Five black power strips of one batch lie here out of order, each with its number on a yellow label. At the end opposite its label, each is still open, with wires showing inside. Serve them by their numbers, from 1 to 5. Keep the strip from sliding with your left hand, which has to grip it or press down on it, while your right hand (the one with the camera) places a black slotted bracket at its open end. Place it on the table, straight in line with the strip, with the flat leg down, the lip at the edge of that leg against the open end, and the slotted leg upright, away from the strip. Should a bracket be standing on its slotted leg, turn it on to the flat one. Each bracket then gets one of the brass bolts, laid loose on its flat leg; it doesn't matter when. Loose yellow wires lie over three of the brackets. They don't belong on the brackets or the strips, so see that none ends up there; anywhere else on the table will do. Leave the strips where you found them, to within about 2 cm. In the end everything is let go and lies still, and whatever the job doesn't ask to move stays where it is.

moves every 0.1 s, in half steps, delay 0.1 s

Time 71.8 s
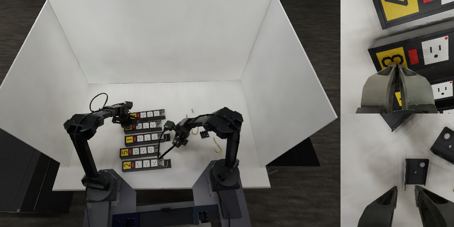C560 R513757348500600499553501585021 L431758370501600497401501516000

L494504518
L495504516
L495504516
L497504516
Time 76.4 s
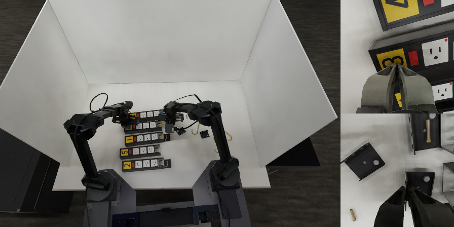C560 R496761377502600497400502502001 L431758371500600497401501515000

R472514503502478502499 L497502516
R472510501502488502499 L495504514
R474506502502494502499 L497504514
R480500502 L495504514
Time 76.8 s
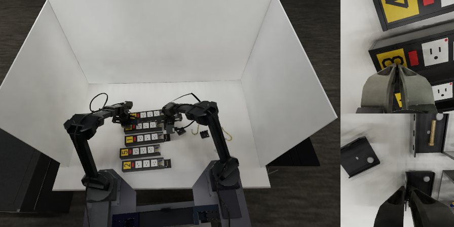C560 R494765377501600497400501491001 L431758371500600497401501515000

R484496503 L497504514
R487494505 L495504514
R486494503 L497502516
R488494503 L495504514
R487492505 L495504514
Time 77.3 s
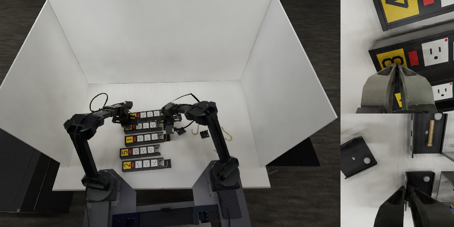C560 R493765377501600498400501491001 L431758371500600497401501515000

R490496501 L495504514
R494496501 L495504514
R496498500 L497504514
L495504514
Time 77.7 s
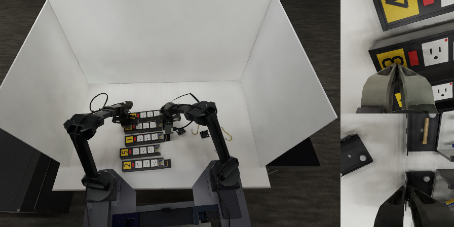C560 R492765378501600498400500490001 L431758371500600497401501515000

L495504514
R500512498 L497504514
R502524496 L497504514
R500522496 L495504514
R501514494 L497502516
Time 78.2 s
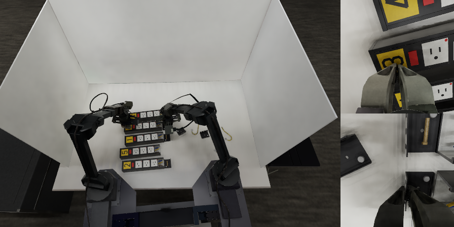C560 R492766378500600498401500490001 L431758371500600497401501515000

R494512495498500498514 L495504514
R488512495498500498507 L497504514
R486510495 L495504514
R484504497 L495504514
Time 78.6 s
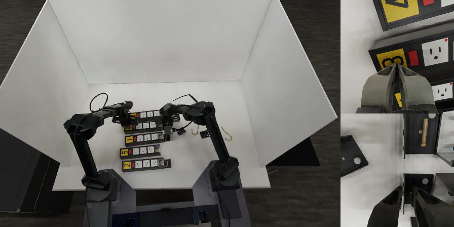C560 R491767377501600498401501489008 L431758371500600497401501515000

R488504497 L495504514
R490502497 L495504514
R492502495502500500516 L495504514
R490500497502500502516 L497504514
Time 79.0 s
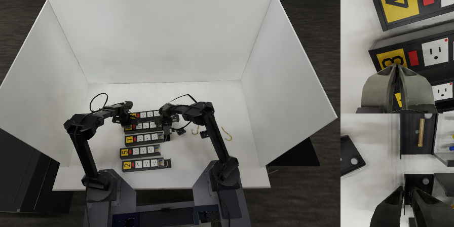C560 R490767377502600497401502490009 L431758371500600497401501515000

R490482497502500502510 L495504514
R500500500500500500500 L495504514
R500500500 L495504514
R502498504 L497504512
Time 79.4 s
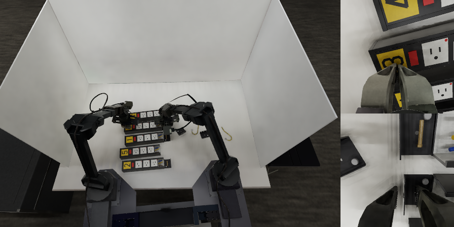C560 R490767377502600497401502490021 L431758371500600497401501515000

L497504514
L497504514
L497504514
R504480500 L495504514
R502456502 L497502516
R530430519 L495504514
R557412537504504502500 L495504514
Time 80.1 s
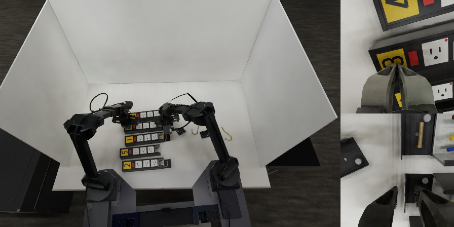C560 R491764377503600496401503490021 L431758371500600497401501515000

R599436557504508502500 L495504514
R630466568502512502500 L497504514
R631490564500510500500 L495504514
R617494557500508500500 L497504514
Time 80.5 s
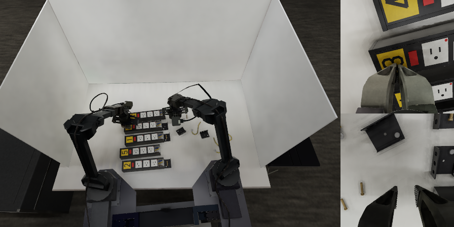C560 R506755387501600498400501493021 L431758371500600497401501515000

R589504540502506502500 L497504514
R567512530 L495504514
R541518516500504500500 L495504514
R526522504 L495504514
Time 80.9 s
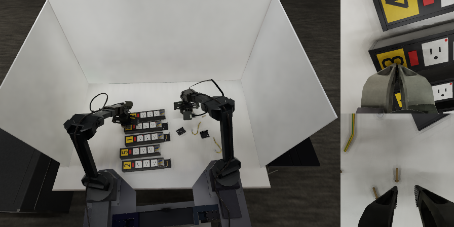C560 R519756395500600499400500496021 L431758371500600497401501515000

R512520497 L497502516
R506512497 L497502514
R508506499 L497504514
R508506497 L495504514
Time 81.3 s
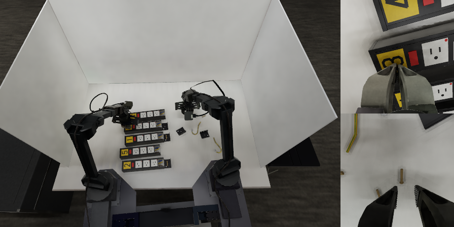C560 R521758395500600498400500497021 L431758371500600497401501515000

R506506497 L497504514
R508506497 L497504514
R506506499 L495504512
R504502498 L495504514
R504504496 L495504514
R502502496 L497502516
L495504514
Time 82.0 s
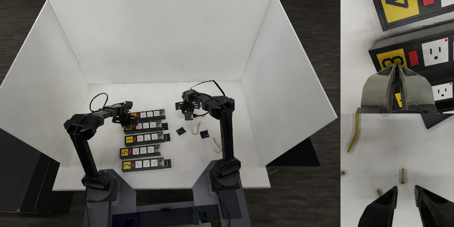C560 R522758395501600498400500497021 L431758371500600497401501515000

L495504514
L497504514
L497504514
L495504514
L495504514
R502516502 L497504514
R504532504 L495504514
R504546504 L497504514
R502548502 L497504514
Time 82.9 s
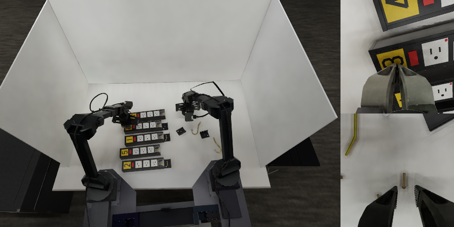C560 R522762395501600498400501497021 L431758371500600497401501515000

R500536502 L495502516
R500524504 L495504514
R499510506 L495504514
R499502506 L495504514
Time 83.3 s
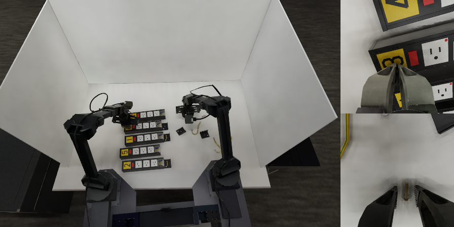C560 R523768395501600497400501497021 L431758371500600497401501515000

R499502506 L495504514
R499502506 L495504514
R499500506 L497504514
R500502504 L495504514
R500502504500500500479 L497504514
R500502504502500500479 L495504514
R500502504502500500491 L495504514
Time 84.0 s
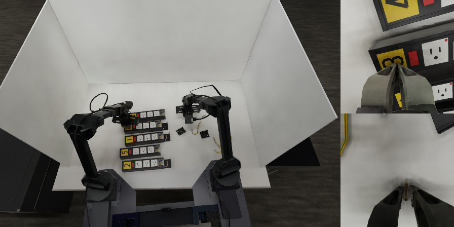C560 R523768395501600497400500497006 L431758371500600497401501515000

R502502504 L497504514
R502502504 L497504514
L497504514
R498482502500498502497 L497504514
R494462499 L497504514
R463436487499498508498 L495504514
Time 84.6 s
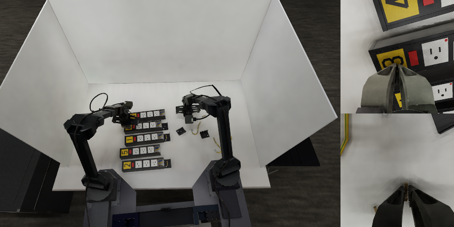C560 R523768394501600497400500496003 L431758371500600497401501515000

R428416477503498514497 L495504514
R387430457503496516497 L497504514
R363450443502492518498 L497504516
R361470441501492516497 L497504514
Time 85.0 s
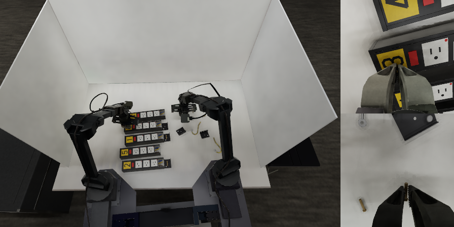C560 R514759391495600497400495496003 L431758371500600497401501515000

R373480444501496516497 L497504514
R396494456501498514497 L497504514
R409506467503498514497 L497504514
R436524480501498510497 L495504514
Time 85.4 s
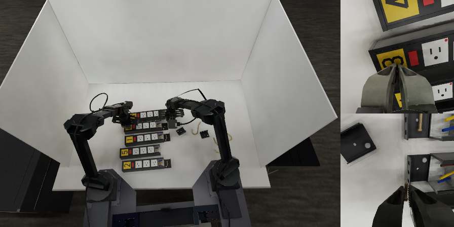C560 R492757380486599495401486491003 L431758371500600497401501515000

R459534490501500508497 L495504514
R476528500 L495504512
R484516504 L495504514
R486506503 L497504514
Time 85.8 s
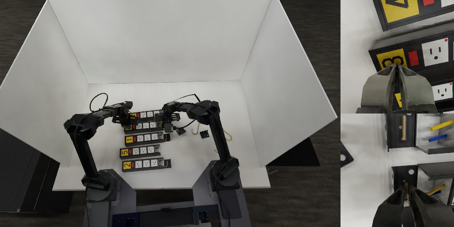C560 R487763378483598495402483491003 L431758371500600497401501515000

R486498503 L495504514
R487494505 L495504514
R488494503 L497504514
R488494501 L495504514
R486492503 L497504514
R490494503 L497504514
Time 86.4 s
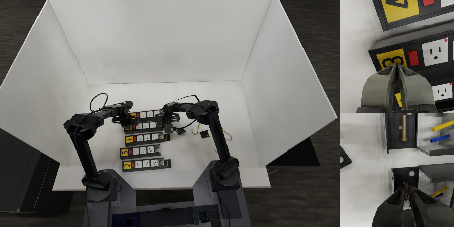C560 R486764378483598495402482492003 L431758371500600497401501515000

R492496501 L495504514
R496496502 L495504512
L495504514
L495504514
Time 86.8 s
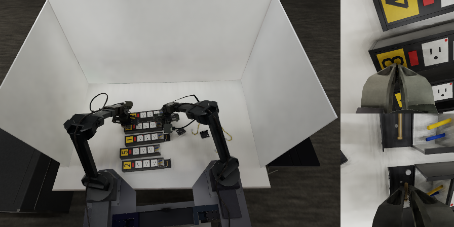C560 R485764378482598496402482491003 L431758371500600497401501515000

L497504514
R502514500 L495504514
R500530498 L497504514
R502528498 L495504514
R504516498 L495504514
R502508498 L497504514
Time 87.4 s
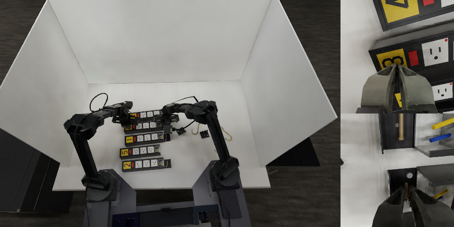C560 R485767378482598496402482491003 L431758371500600497401501515000

R502504498 L497504512
R504504498 L497504514
R502504498 L495504514
R504504498500500500514 L495504514
R502502498500500500506 L495502516
R500482504502502500500 L495504514
R497462508502506502500 L495504514
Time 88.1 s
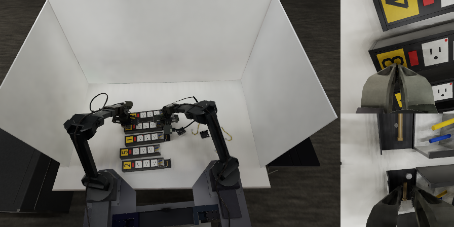C560 R485767378482598497402481491010 L431758371500600497401501515000

R524438502498528498500 L495484514
R551414497494548495500 L495464514
R592430486491564491514 L504450547
R624452479489570489514 L514434584506502499500
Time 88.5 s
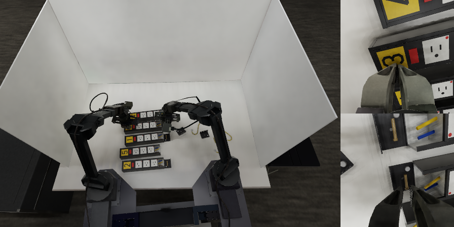C560 R488758377483599497402484510010 L431757370500600495401501516000

R641474477489574487508 L520446610508502499500
R645486473489574487500 L522470612
R639492473493574487500 L520500592
R639496473495574489500 L518520568
